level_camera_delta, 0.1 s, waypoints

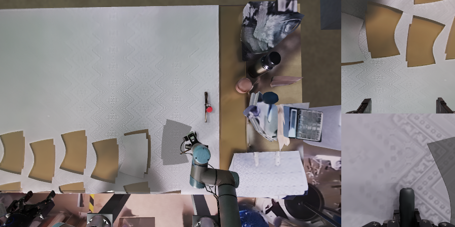R 116 1133 -158, 0 100 1, -100 0 5, 21. L -538 726 -292, 0 88 48, -100 1 -2, 88. Camera 1150, -3 100 3, 100 3 0

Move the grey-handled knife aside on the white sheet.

R501502500499499500479
